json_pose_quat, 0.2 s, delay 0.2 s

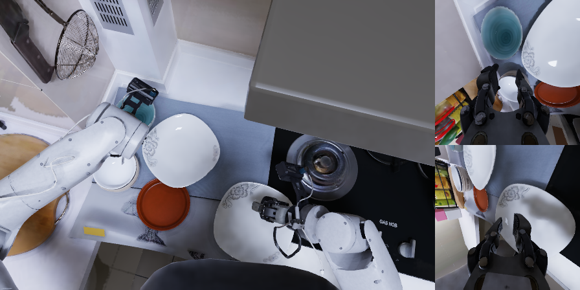R 333 -73 93, 25 65 -72, 13 -76 -64, 23. L 482 283 132, 34 21 -92, -32 -89 -32, 33. Camera 193 15 957, 32 4 -95, 12 -99 0
{"right": {"position": [0.333, -0.073, 0.093], "rotation": [0.348, -0.926, -0.019, -0.143], "gripper": 0.023}, "left": {"position": [0.482, 0.283, 0.132], "rotation": [0.139, -0.960, 0.189, -0.150], "gripper": 0.033}}

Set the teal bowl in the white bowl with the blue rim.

{"right": {"position": [0.318, -0.136, 0.082], "rotation": [0.361, -0.923, 0.009, -0.132], "gripper": 0.024}, "left": {"position": [0.514, 0.263, 0.108], "rotation": [0.178, -0.961, 0.191, -0.094], "gripper": 0.032}}
